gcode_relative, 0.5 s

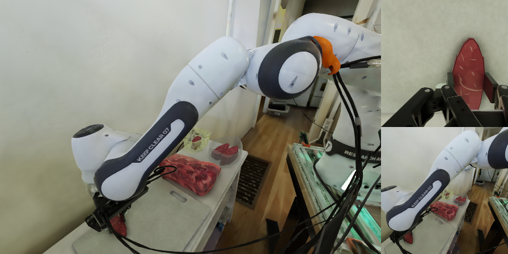R 665 339 21, -1 -1 -100, 29 96 -1, 42. Camera 322 562 523, 33 -85 -41, -93 -36 1

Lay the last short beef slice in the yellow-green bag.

G91 G1 X-1.6 Y-10.4 Z72.8 A0.0 B0.1 C0.1 S28.1
